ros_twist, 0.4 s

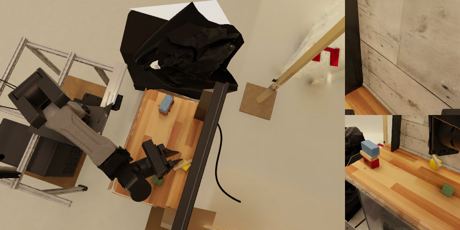R 362 -26 98, 70 64 -31, 70 -71 12, 23. Camera 369 -92 962, -7 22 -97, 95 31 0

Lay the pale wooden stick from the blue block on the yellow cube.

twist: {linear: {x: -0.006, y: 0.003, z: 0.008}, angular: {x: 0.00, y: -0.03, z: 0.00}}
gripper: {position: 0.022}
